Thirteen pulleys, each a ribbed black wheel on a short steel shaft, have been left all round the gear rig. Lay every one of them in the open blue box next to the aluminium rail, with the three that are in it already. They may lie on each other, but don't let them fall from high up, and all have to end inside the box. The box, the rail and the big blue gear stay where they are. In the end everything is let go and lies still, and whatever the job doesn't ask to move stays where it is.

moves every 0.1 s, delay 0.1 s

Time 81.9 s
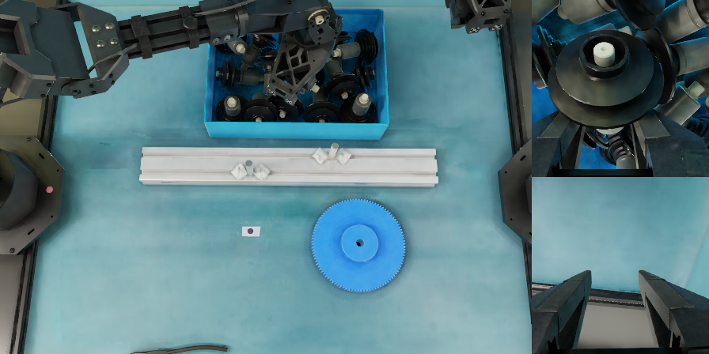C574 R562662356499600499489501599034 L508689343501600500552499585024

L500510496
L500509496
L500509496
L500509496
L500507496
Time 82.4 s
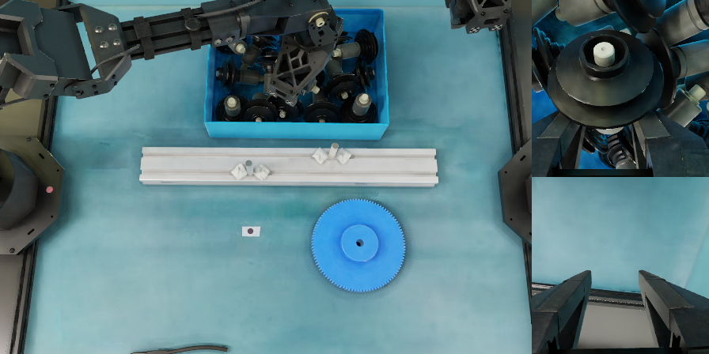C574 R562662356499600499489501599034 L508690342500600500552500585024

L500504496
L501502498
hold
hold
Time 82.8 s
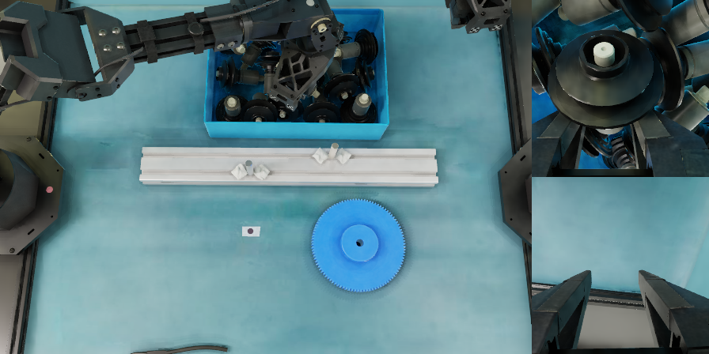C574 R562662356499600499489501599034 L508691341499600500553500585024

hold
hold
L500500500500500500514
L500500500500500500512
L499501500500500500509
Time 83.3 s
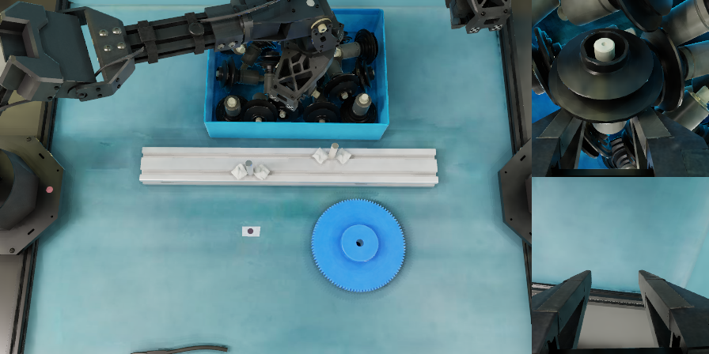C574 R562662356499600499489501599034 L508691341499600500553500585029

hold
hold
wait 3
L497482500
L495463500
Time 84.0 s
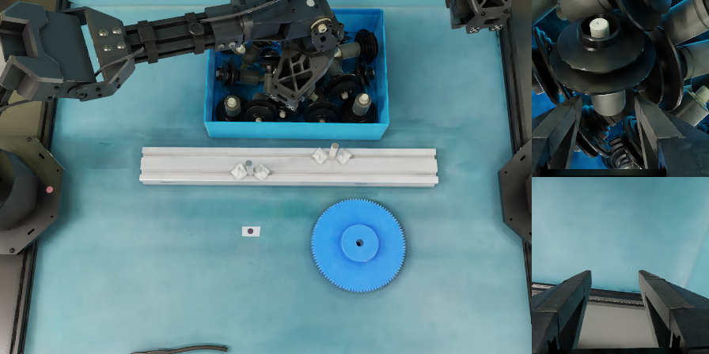C574 R562662356499600499489501599034 L508691341499600500553501585034

L486443500
L481427501
L463432504501500497500
L447447505
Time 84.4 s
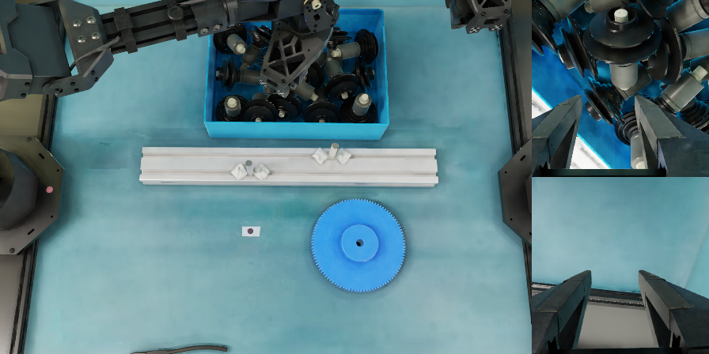C574 R562662356499600499489501599034 L501672340498600500554501584034

L445467506
L450482505
L469493503
L486496501
